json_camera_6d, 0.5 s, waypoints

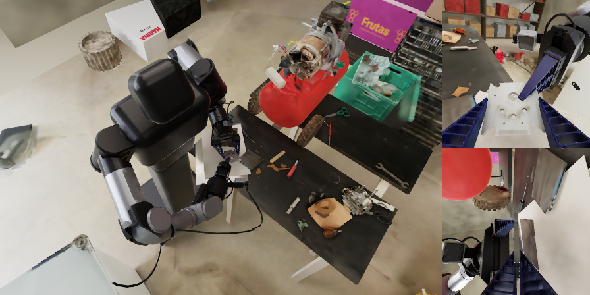R 37 52 1235, 38 -60 70, -11 72 68, 5. L 45 34 1246, 31 89 -34, -92 19 -34, 71. Camera 1151, 1 -54 -84
{"right": {"position": [0.037, 0.052, 1.235], "rotation": [0.918, 0.337, -0.208, -0.111, 0.723, 0.681], "gripper": 0.005}, "left": {"position": [0.045, 0.034, 1.246], "rotation": [0.237, -0.419, -0.877, -0.920, 0.192, -0.341], "gripper": 0.071}}

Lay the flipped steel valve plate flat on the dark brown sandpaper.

{"right": {"position": [0.038, 0.051, 1.233], "rotation": [0.917, 0.340, -0.208, -0.111, 0.720, 0.685], "gripper": 0.029}, "left": {"position": [0.044, 0.034, 1.249], "rotation": [0.238, -0.416, -0.878, -0.920, 0.193, -0.341], "gripper": 0.056}}
